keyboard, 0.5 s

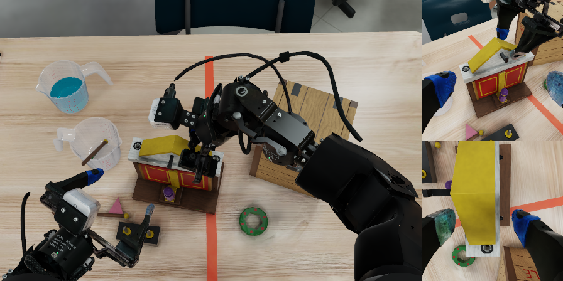R -37 714 319, -40 91 8, 19 0 98, 56. L -129 643 220, 53 26 80, 83 3 -56, 92. Camera 865, 0 90 43, 100 0 0

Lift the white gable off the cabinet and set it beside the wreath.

R> r1 s1 k1 x56
